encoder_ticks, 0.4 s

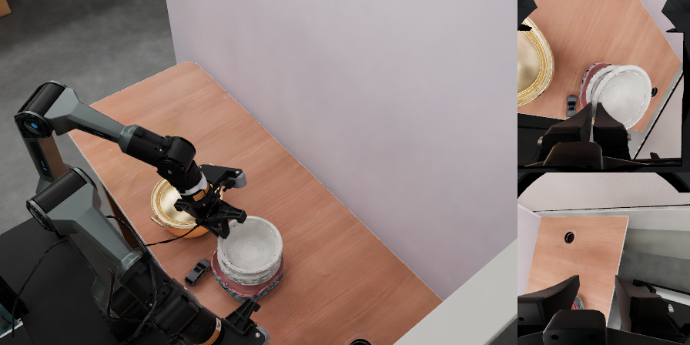R joints -78 72 -47 21 51 -6, 121 -400 148, 37 -26 -89, -92 -20 -32, 59. L joints -55 97 -73 -3 51 -80, 235 -159 138, 18 -29 -94, 44 -83 34, 8. Camera -38 -667 1086, 36 49 -79, 81 -59 0
1158,2872,1515,2293,2623,1978,59,1418,3156,1220,2009,2623,1137,8

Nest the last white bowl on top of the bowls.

1158,2872,1515,2293,2623,1978,60,1421,3169,1268,1993,2564,1154,6
